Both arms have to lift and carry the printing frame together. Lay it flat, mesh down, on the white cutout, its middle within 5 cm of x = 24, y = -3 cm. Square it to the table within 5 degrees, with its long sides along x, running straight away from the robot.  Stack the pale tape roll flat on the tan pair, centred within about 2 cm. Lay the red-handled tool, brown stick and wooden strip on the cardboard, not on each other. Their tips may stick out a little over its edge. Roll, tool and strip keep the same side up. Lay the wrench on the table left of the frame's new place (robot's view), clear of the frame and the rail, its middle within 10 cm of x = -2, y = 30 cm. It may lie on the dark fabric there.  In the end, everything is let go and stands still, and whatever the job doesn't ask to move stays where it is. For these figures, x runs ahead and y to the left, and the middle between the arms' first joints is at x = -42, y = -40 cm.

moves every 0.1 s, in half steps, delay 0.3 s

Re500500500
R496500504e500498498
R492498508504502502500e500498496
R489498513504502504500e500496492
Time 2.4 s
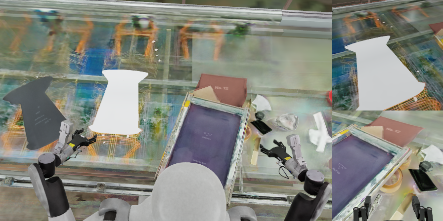C564 R629757329474558577595501531070e621759216 L410756342533560573591499459070e406758230

R485500513504502506500e500494492
R483500515506502506500e502494490
R481500517506504508500e499492488
R479504517505506512500e501492488
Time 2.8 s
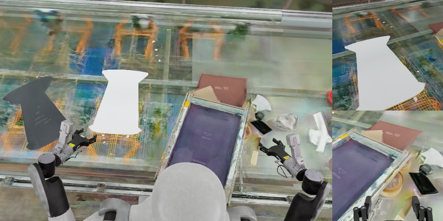C564 R627756331474555579595502530070e621758215 L410756342533560573591499459070e406758230

R477504517503508514500e501490486
R479508515503510514500e501488486
R479512513501512516500e501488484
R481518511497512518500e501488484
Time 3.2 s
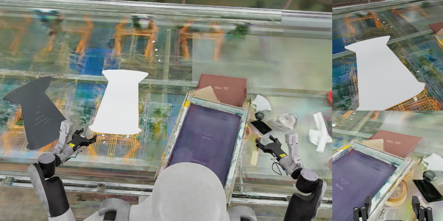C564 R624755335474549583596508526070e621757212 L410756342533560573591499459070e406758230

R480522507495514520500e501488486
R482528503491516520500e501488484
R482536497487516521500e501486484
R482542493485516521500e501486484
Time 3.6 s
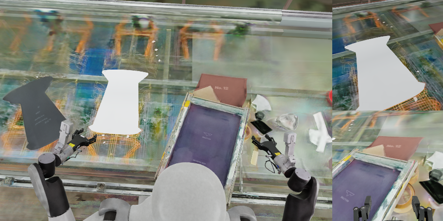C564 R620757339476545586596522515070e621754209 L410756342533560573591499459070e406758230

R481548487481518521500e499486484
R481554481479518521500e499486484
R481554475477514519500e499486486
R478556469475514517500e501488486
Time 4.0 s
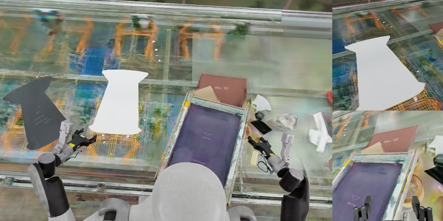C564 R617764338480549585593536501070e621752207 L410756342533560573591499459070e406758230

R478554467475512515500e499488488
R476552465477510515500e499488488
R480546467479508513500e500490490
R480542467480506509500e500490492
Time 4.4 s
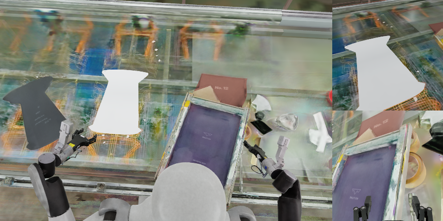C564 R613774333482560578587547484070e621750204 L410756342533560573591499459070e406758230

R483534471482504507500e502492494
R485524479486504507500e502494496
R491514488492502504500e500496498
R496506494e500498498
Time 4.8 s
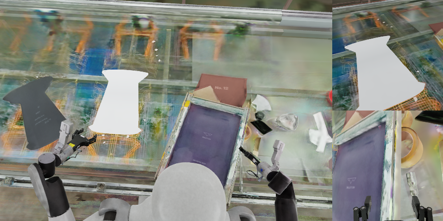C564 R610783326481569569581551471070e621748202 L410756342533560573591499459070e406758230

hold
hold
hold
hold
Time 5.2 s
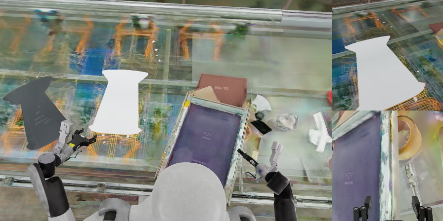C564 R608786324480572566579552468070e621748202 L410756342533560573591499459070e406758230

L500500502e500500500
L504502506e502502502
L509506514502498496500e504506506
L513510521504498494500e506510508
L517514525504498494500e509514512
L522514531504498492500e511516515
L528516539505498490500e513518517
L532520542505496490500e515518519
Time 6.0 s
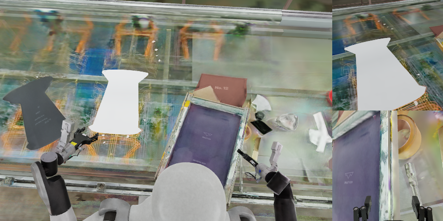C564 R608786324479572566579552468070e621747202 L412758345534558574592498460070e406759231

L540522546505496488500e515520521
L547522550505496486500e517522527
L553522553503496486500e520522531
L561522555503496486500e520522535
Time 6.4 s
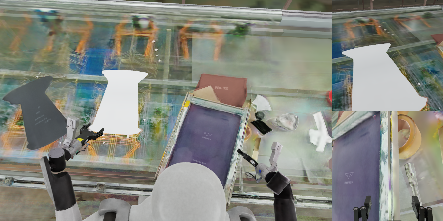C564 R608786324479572566579552468070e621747202 L419762354535552578593493463070e409763235

L569522555501496484500e522522537
L575524554501496484500e524522539
L583524554499496486500e526522541
L591524550497498486500e526520545
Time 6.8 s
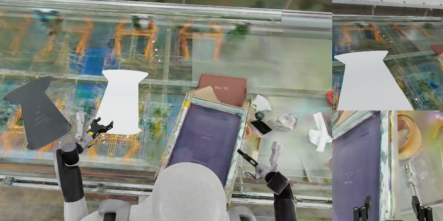C564 R608786324479572566579552468070e621747202 L428766364537547580593485466070e413767240

L598522545495498486500e526518547
L602524541493498488500e528516549
L610524537492500490500e529514551
L614522530490502493500e529510553
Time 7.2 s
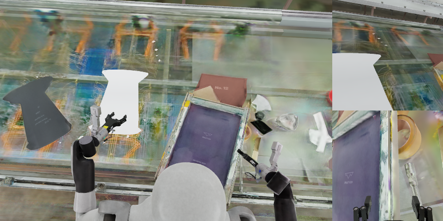C564 R608786324479572566579552468070e621747202 L444771374539545581592475470070e418771249

L617520522490502495500e531508553
L617520512488504497500e531506551
L618522504488504501500e531502551
L614522496488506505500e531500551
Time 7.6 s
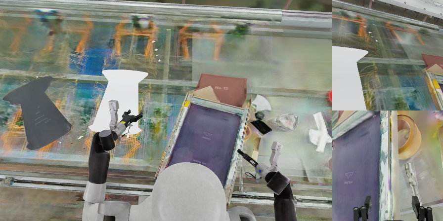C564 R608786324479572566579552468070e621747202 L466777381540548578591468473070e423773258

L612522488488508507500e531498551
L601520483487506511500e529494551
L595520477489508513500e528492549
L587516474491508516500e528490545
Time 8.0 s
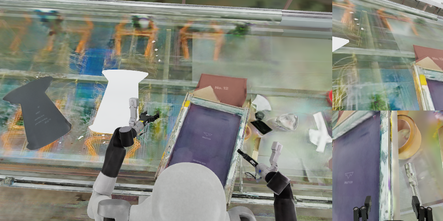C564 R608786324479572566579552468070e621747202 L488782381541556572591467474070e429773268

L577518470491508518500e526490543
L569514469493510518500e526488541
L557516469493508518500e524488537
L547514470495508518500e522488533
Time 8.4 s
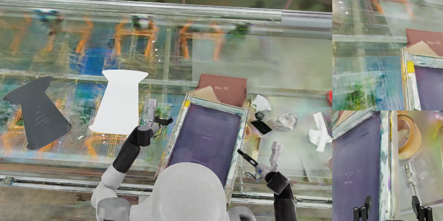C564 R608786324479572566579552468070e621747202 L505787376537566565593474473070e435772277

L539510472497508520500e520488531
L531510474499506518500e517488527
L527508479499506516500e515488523
L519508481499504514500e513490519
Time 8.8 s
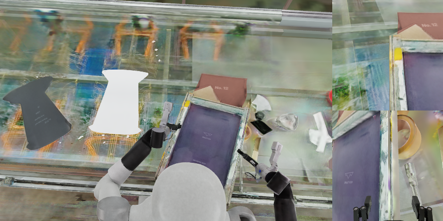C564 R608786324479572566579552468070e621747202 L516791369531574559594486469070e439770284

L513502487501504512500e511492515
L509502490500502508500e509494512
L506502494e504496508
L504500498e502498504
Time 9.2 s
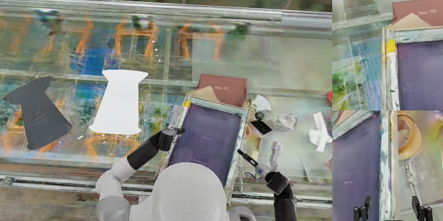C564 R608786324479572566579552468070e621747202 L520793365524578558594496466070e442768288

hold
hold
hold
hold
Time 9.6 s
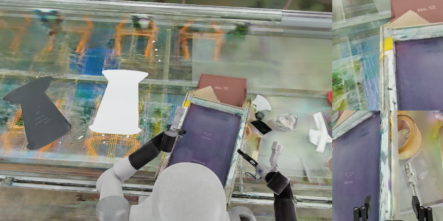C564 R608786324479572566579552468070e621748202 L521793364522579558594499465070e442767289

R496508502 L500510500
R490514504 L500518500
R486516505 L498524498e482488509
R488514505 L496522498e481484513
R488512505 L494516502
R490512504 L496514502
R490510504 L496516500
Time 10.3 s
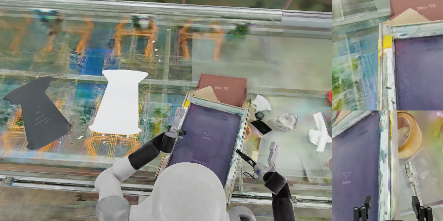C564 R607788325480573566579551468070e621748202 L521796363523579558594498465070e441766290

R492510502 L496516500
R492508502 L498516498e494494506
R492508502 L498512498e494492506
R494506502 L496508502500500502500
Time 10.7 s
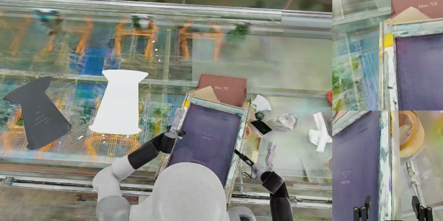C564 R605791325480573566579551468070e621749203 L521799364523578558594498465070e439765290

R494506502 L498508502
R494506504 L498510500
R494506504502498502500 L500510500
R494506502 L498512498
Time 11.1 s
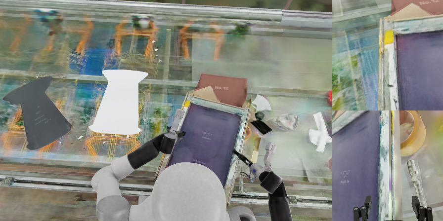C564 R604792325480573566579551468070e621749203 L521801364522579558594499465070e438765291

R494508500 L496510498
R492508502 L496512498
R492506504 L498512500
R494506502 L498512498
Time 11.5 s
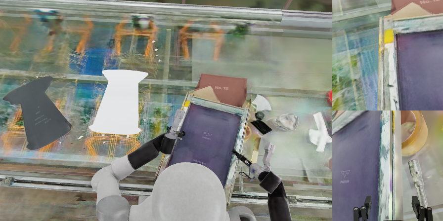C564 R603793326479572566580552469070e621749203 L521802364522579558594499465070e438765291

R496506502 L498510498
R496504502 L498508498
L498504500
hold
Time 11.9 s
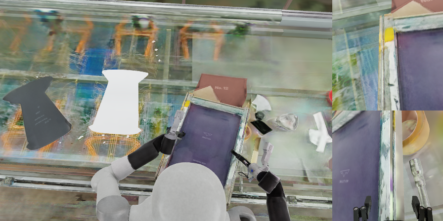C564 R602795326479572566579552469070e621750203 L521804364522579558594499465070e438765290

hold
hold
R500500500500500500460 L498502500498500502460
R500500500500500500460 L498502500500500502460
R500500500500500500460 L502498500500500500460
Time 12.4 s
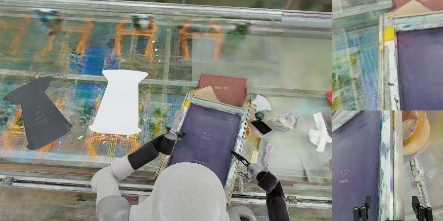C564 R602795326479572566579552469070e621750203 L521804364522579558594499465070e438765290

R500500500500500500460 L502498500500500500460
R500500500500500500460 L502498500500500500460
R500500500500500500460 L502498500500500500460
hold
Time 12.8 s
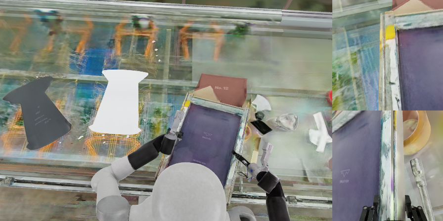C564 R602795326478572566579552469043e621750203 L520805364521579557594500466042e438765290

hold
hold
hold
R500492500 L500486500
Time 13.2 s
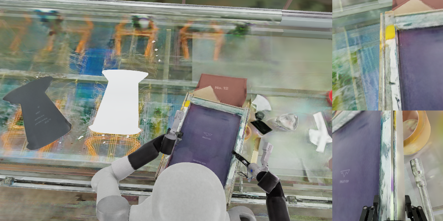C564 R602795326478572566579552469043e621750203 L520805364521579557594500466042e438765290

R500486500502500502490 L500474502504500500490
R500480502506500502490 L502464504506500502490
R500476502506500502490 L502460506506500502490
R500474502506500502490 L500460506506500502490
R498480502 L500470506
R490486508 L492476508
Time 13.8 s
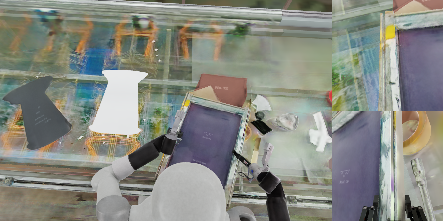C564 R602793326478571567579554469043e620750203 L520801363520579558594501466042e439765291

R483486513504498502490 L483476511504500500490
R477484517506498502490 L477472515506498500490
R477484517 L477474515
R475482517504496502490 L475476515504498502490e475478513
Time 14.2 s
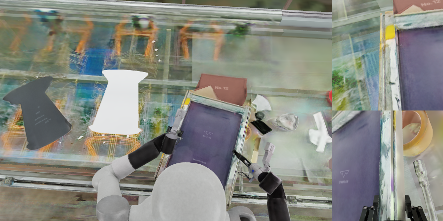C564 R601791327477569568578555470043e620750202 L519797364519578559594503466042e439764292

R475482519504496504490 L475472515506498502490e473476513
R481486513 L481478513506498502490
R479490513 L481490511
R473492517 L475494515
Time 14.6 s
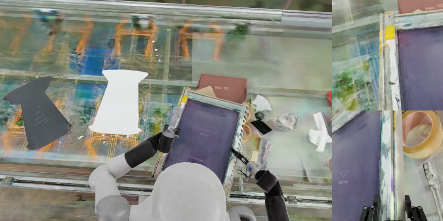C564 R597789330476568569578557472043e621751205 L514793366518577561594505467042e435762293

R469492522504496500490 L469492518
R469490522 L469492518502496500490
R469492520 L471494515e472480503
R469492520502496502490 L469494516e470478503
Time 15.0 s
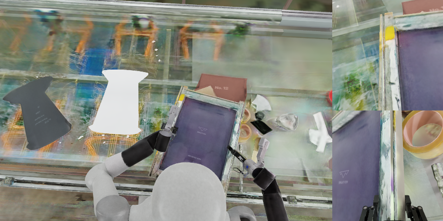C564 R594789332475568569578557472043e622752208 L511793367517577562594505467042e432760293

R469490522 L469492518
R469490522502496502490 L471494515502496500490
R469490522 L469494516
R469492522502496502490 L469494516
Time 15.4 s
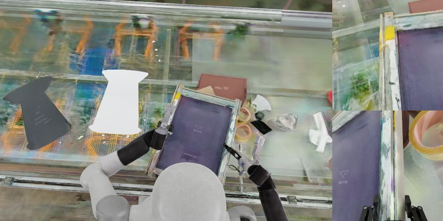C564 R589789335475568569578557473043e624753213 L505793370516577562595505469042e427757293

R469492520 L469496516
R469492520504496502490e499514528 L471496515502496500490
R469492520 L469496516
R469492520502496502490 L469496516e476482499
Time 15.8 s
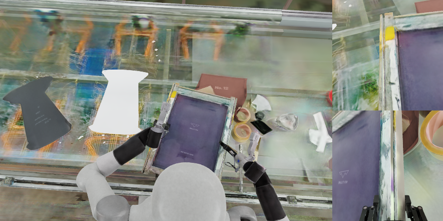C564 R584789339473568569578557474043e626754218 L500793372516577562595505470042e424755292

R469490522 L469496516e476480499
R469488522502496502490 L469494516502496500490
R469490522 L469496516
R469490522504496502490 L469496516
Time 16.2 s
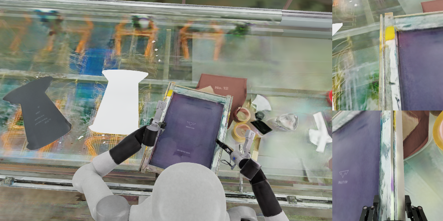C564 R579790342472568568579557475043e626756223 L495793374515577563596505471042e420753291

R469490520 L469496516
R469490520504496502490 L469496516502496500490
R469490522 L469496516
R469490522 L469496516
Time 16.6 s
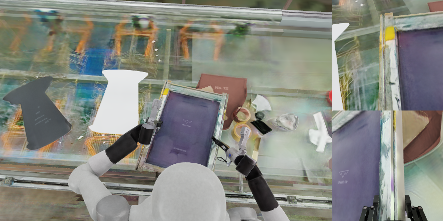C564 R574790345472568568579557477043e626758229 L489793377514576563596505472042e417751290

R467490520502496502490 L469496516
R469490522 L469494516502496502490
R479488515 L479494511
R477488513 L479494511
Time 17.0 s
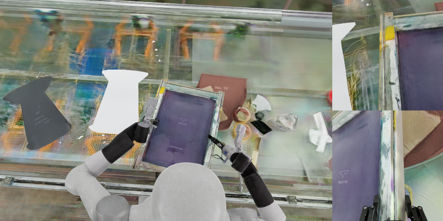C564 R569790349471567568579557478043e624761234 L484793379513576563596505474041e414750289

R473490517502496502490 L475494513
R469490520 L469494516
R469490520 L469494516502498500490
R467490520504496502490 L469494516
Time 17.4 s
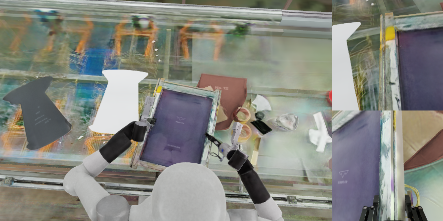C564 R565790351470568567580556478043e622764239 L480794380512576563597506475042e413749288

R467490522504496502490 L469494516502496500490
R469490520 L469494516
R469490520502496504490 L469494516
R479490513 L479492511
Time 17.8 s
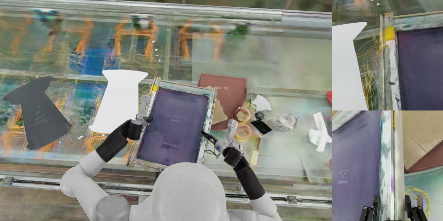C564 R560791355469568567580556480043e619766244 L475794383511576564597506476042e410747287

R477488513 L479492511502498500490
R471490517 L473494513500496500490
R467490520 L469494516
R469488522502496502490 L471492517
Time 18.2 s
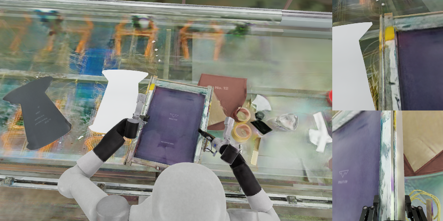C564 R556791357468567567580557481043e617768248 L470794384511576564597505477041e409746286

R469488522 L469492518502498500490
R467488520 L469492516502496500490
R467490520504496504490 L469494516
R467490520504496504490 L469492516
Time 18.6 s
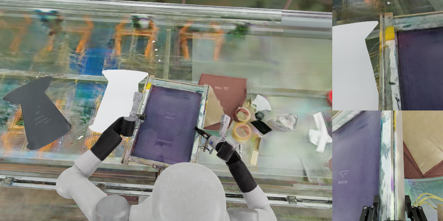C564 R552791361468568566580557481043e613770252 L465794387510577563597505478041e407745286

R477488513 L479492511
R477488513 L479492511502498502490
R473488515 L473494513
R467488520502496502490 L469494516502496502490
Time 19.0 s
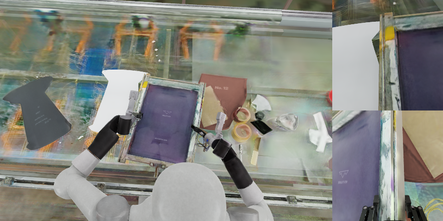C564 R547792364467567566580557483043e610771256 L460794389509577564598505479041e406743285

R467488520 L469496516
R467488520 L469494516
R465490520502496504490 L467494516
R467490520502496504490 L467494514502496500490
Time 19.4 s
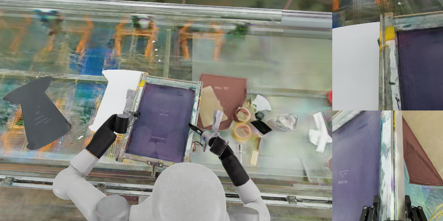C564 R543792367466567566581557483043e607772260 L456794391508577564598506481041e405742285

R467488520 L469494514
R477486513 L479494511
R477486513502496502490 L479492513
R471488517 L473492513
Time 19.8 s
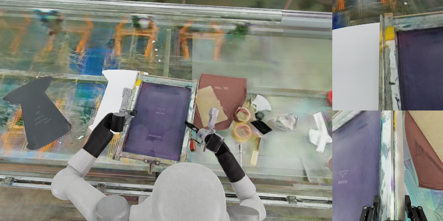C564 R538792370465567565581557484043e603773264 L451795393507577564598506482041e404741285

R467488520 L467492516502496502490
R467490520504496504490 L469494516
R469490520 L469494516
R467488518 L469494514
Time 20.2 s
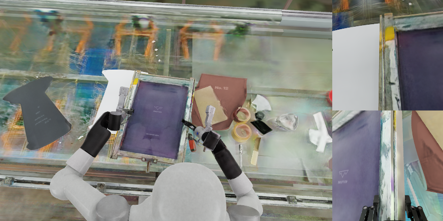C564 R534792373464568564581557485043e600773268 L447795395507576564598506483041e403740284

R465486518502496502490 L467494514502496500490
R467488520 L467494514
R477488515 L479494511
R477488513 L479492513
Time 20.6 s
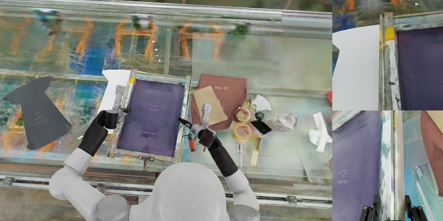C564 R529793376463567564581557487043e597773271 L441795397506576564599506484041e403739285

R473488517502496504490 L475494513502498500490
R467488520 L469492516
R467486520 L469492516502496502490
R465486520 L467492516
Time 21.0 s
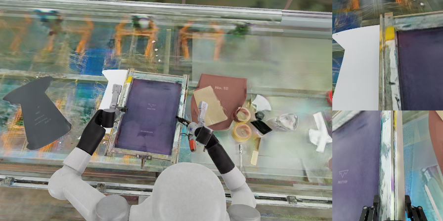C564 R525793378463567564581557487043e594772274 L437795398505576564599506485041e403738285

R467488520502496504490 L467494516
R467486520 L469494514502496500490
R467486520 L469494514
R475484513 L477492511
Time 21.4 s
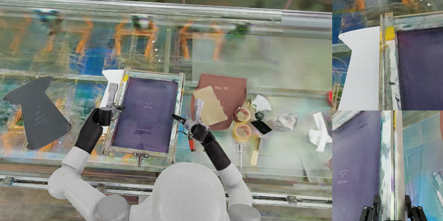C564 R520793382461567563581557488043e589771278 L431795401504576564599506486041e402737285

R475486513504496502490 L477492513
R471486517 L473492513
R465486520 L467492516502496502490
R467486520 L467492516
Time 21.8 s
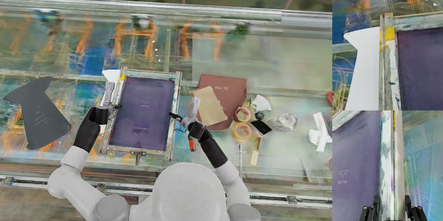C564 R516793385461567563581557489043e586770281 L428795402504577564599506487041e402737286

R467488520502496504490 L469494516
R467488520 L469494516
R469486520 L469494514502496500490
R467484520 L469494514
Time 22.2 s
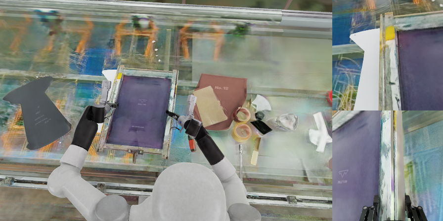C564 R511794388460567562582557490043e583769284 L423795405503576564599506489041e403736287

R477484515 L479492511
R477486515502498504490e499482520 L479492513
R473488517e497478524 L473494515
R469486522504496502490 L471494515502496500490
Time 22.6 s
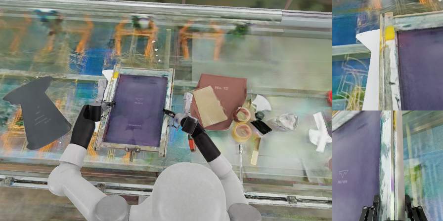C564 R507794391459567562582557491043e579767287 L418796406502577564599506490041e403735288

R467484522 L469492516
R467486520 L469494514
R467486520502496504490 L469494516
R469488520 L471494515502496502490
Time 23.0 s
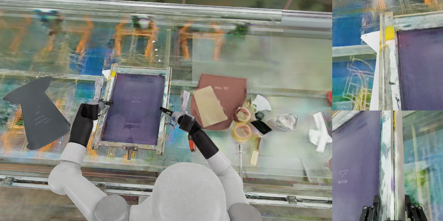C564 R503794394459567562582557492043e578764291 L413796408501577564599506491041e404734289

R471486517e493474524 L473494513
R469490518e493474524 L471498513
R471490519 L473500515
R469492520 L471502515
